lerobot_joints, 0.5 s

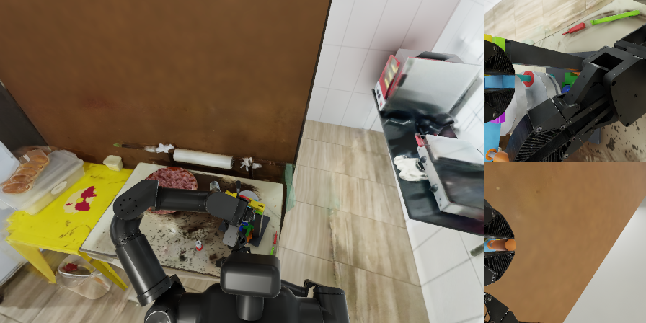R joints -20 -19 72 -106 43 28 -51, 420 93 273, 75 33 57, -25 -67 70, 14. L joints 50 146 66 -124 -17 -15 -60, 419 8 284, 47 -16 -87, 34 94 1, 14. Camera -121 26 1207, 68 1 -73, 4 -100 2
{"right_j1.pos": -19.9, "right_j2.pos": -19.2, "right_j3.pos": 71.5, "right_j4.pos": -106.4, "right_j5.pos": 42.7, "right_j6.pos": 27.6, "right_j7.pos": -50.6, "right_grip.pos": 13, "left_j1.pos": 50.4, "left_j2.pos": 145.9, "left_j3.pos": 65.8, "left_j4.pos": -123.9, "left_j5.pos": -16.9, "left_j6.pos": -15.2, "left_j7.pos": -59.5, "left_grip.pos": 13}

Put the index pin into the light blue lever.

{"right_j1.pos": -21.1, "right_j2.pos": -19.6, "right_j3.pos": 70.3, "right_j4.pos": -105.0, "right_j5.pos": 41.2, "right_j6.pos": 26.0, "right_j7.pos": -50.6, "right_grip.pos": 0, "left_j1.pos": 50.4, "left_j2.pos": 145.9, "left_j3.pos": 65.8, "left_j4.pos": -123.9, "left_j5.pos": -16.9, "left_j6.pos": -15.2, "left_j7.pos": -59.5, "left_grip.pos": 0}
